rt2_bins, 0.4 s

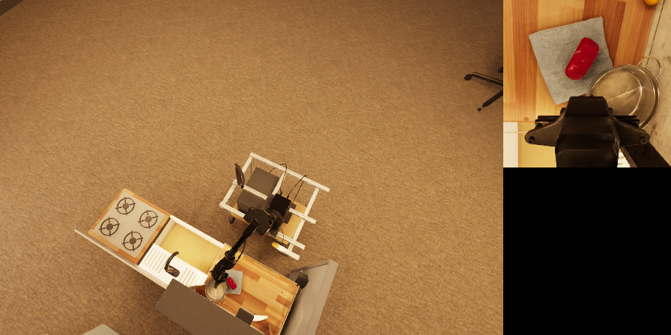R 341 -92 59, 18 2 -98, 97 13 18, 4. Camera 331 63 1338, -39 -21 -90, -47 88 0

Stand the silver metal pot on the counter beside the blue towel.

0 129 128 129 128 128 128 255
